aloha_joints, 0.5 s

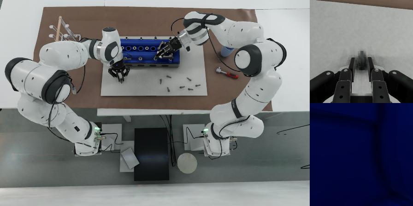R joints -24 27 44 -118 55 113 48, 435 -31 113, -42 83 -36, -89 -45 1, 12. L joints -47 -1 16 -140 -14 119 155, 320 201 26, -39 -3 -92, -11 99 1, 24. Camera -181 -22 1149, 29 0 -96, 0 -100 0
[-0.819, -0.018, 0.273, -2.439, -0.251, 2.083, 2.706, 0.28, -0.424, 0.464, 0.764, -2.053, 0.964, 1.968, 0.842, 0.14]

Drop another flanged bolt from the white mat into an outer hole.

[-0.820, -0.021, 0.273, -2.443, -0.251, 2.084, 2.706, 0.00, -0.421, 0.464, 0.762, -2.054, 0.964, 1.971, 0.842, 0.31]
